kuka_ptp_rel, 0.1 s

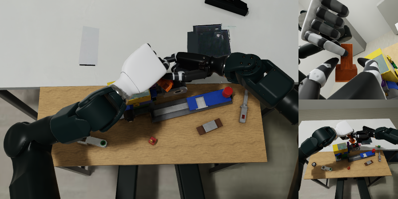R joints -78 -40 75 24 80 21 25, 484 13 260, -39 92 5, 68 32 -66, 34, tips 8 70 188, 24 122 187, 7 87 132, -14 98 127, -34 112 121. L joints -70 29 -38 -21 50 8 -55, 481 23 267, 32 -32 -89, 67 -59 45, 14, tips 12 106 179, 1 131 194, 15 94 146, 37 102 140, 57 114 131. Camera 180 39 1017, 29 0 -96, 1 -100 0

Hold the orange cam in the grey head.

R: PTP_REL {A1 0.05, A2 0.00, A3 -0.05, A4 -0.13, A5 -0.01, A6 -0.25, A7 0.08}
R: GRIP(0.0)
R: SET_thumb({thumb_x -1.0, thumb_y 4.6, thumb_z -1.0})
R: SET_index({index_x -1.0, index_y -4.8, index_z -1.5})
L: PTP_REL {A1 -0.01, A2 -0.09, A3 0.15, A4 0.16, A5 -0.06, A6 0.08, A7 0.05}
L: GRIP(0.0)
